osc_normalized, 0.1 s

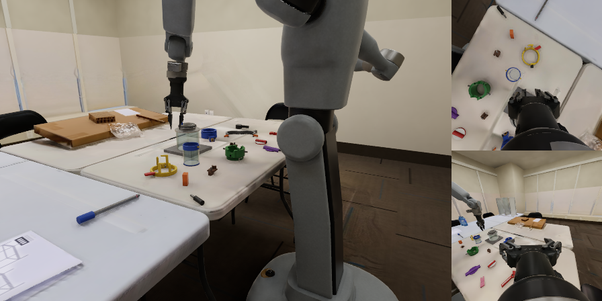R 300 -585 316, 84 47 -28, 48 -88 -3, 102. L 484 120 131, 5 8 -100, 87 48 8, 31. Camera -246 975 371, 49 -82 -29, -86 -51 0

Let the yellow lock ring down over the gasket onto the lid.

[0.000, 0.000, 0.000, 0.000, 0.000, 0.000, -1.00, -0.005, 0.018, -0.007, -0.002, 0.006, 0.037, 0.40]
